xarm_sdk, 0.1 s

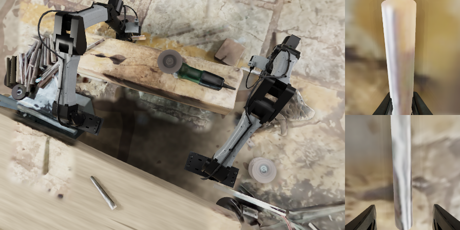R 505 -427 -110, 6 -5 -100, 100 -8 6, 54. L 492 301 -146, 5 -23 -97, -94 -34 3, 19. Camera 93 -202 872, 7 14 -99, 34 -93 -10
right.set_servo_cartesian([504.7, -426.6, -109.6, 176.5, 2.6, 85.5])
right.set_gripper_position(465)
left.set_servo_cartesian([491.9, 301.1, -146.4, 178.2, -13.4, -69.6])
left.set_gripper_position(161)

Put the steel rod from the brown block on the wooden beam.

right.set_servo_cartesian([503.8, -429.6, -135.1, 177.2, 2.6, 85.3])
left.set_servo_cartesian([494.5, 302.1, -157.4, 179.0, -13.1, -69.3])
left.set_gripper_position(0)
